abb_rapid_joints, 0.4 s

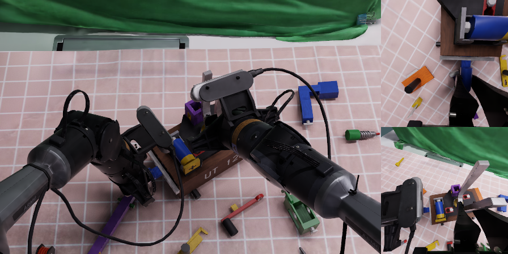R joints 36 102 -76 -21 25 28, 412 -19 163, 63 31 -72, 43 -90 -1, 28. L joints -25 105 -71 -11 47 36, 347 113 63, 14 -21 -97, -82 -58 1, 21. Camera -1 14 861, 49 1 -87, 3 -100 0
T_ROB_R: MoveAbsJ [36.3,102.2,-75.5,-21.0,24.9,28.1], vmax, fine, tool0;
T_ROB_R: g_MoveTo 27.7;
T_ROB_L: MoveAbsJ [-24.5,105.0,-70.8,-10.5,47.0,35.6], vmax, fine, tool0;
T_ROB_L: g_MoveTo 21.0;

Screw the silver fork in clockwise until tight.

T_ROB_R: MoveAbsJ [36.2,101.5,-76.3,-20.4,25.4,27.5], vmax, fine, tool0;
T_ROB_R: g_MoveTo 27.8;
T_ROB_L: g_MoveTo 0.0;
